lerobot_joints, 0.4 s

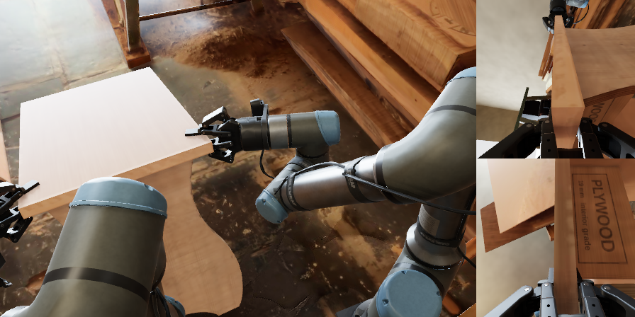R joints -60 -101 -131 42 127 100, 461 24 698, 38 91 -16, -32 -3 -95, 27. L joints -25 -88 -110 -143 31 236, 438 366 698, 56 -81 -18, -33 -2 -94, 27. Camera -165 152 1417, 58 -22 -78, -35 -94 0
{"right_j1.pos": -59.7, "right_j2.pos": -100.9, "right_j3.pos": -130.7, "right_j4.pos": 41.7, "right_j5.pos": 127.3, "right_j6.pos": 100.4, "right_grip.pos": 31, "left_j1.pos": -24.5, "left_j2.pos": -87.6, "left_j3.pos": -109.7, "left_j4.pos": -142.8, "left_j5.pos": 30.5, "left_j6.pos": 236.3, "left_grip.pos": 31}

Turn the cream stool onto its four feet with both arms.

{"right_j1.pos": -57.4, "right_j2.pos": -100.2, "right_j3.pos": -135.5, "right_j4.pos": 46.9, "right_j5.pos": 124.7, "right_j6.pos": 100.0, "right_grip.pos": 0, "left_j1.pos": -20.7, "left_j2.pos": -85.9, "left_j3.pos": -113.2, "left_j4.pos": -144.7, "left_j5.pos": 33.5, "left_j6.pos": 241.5, "left_grip.pos": 0}
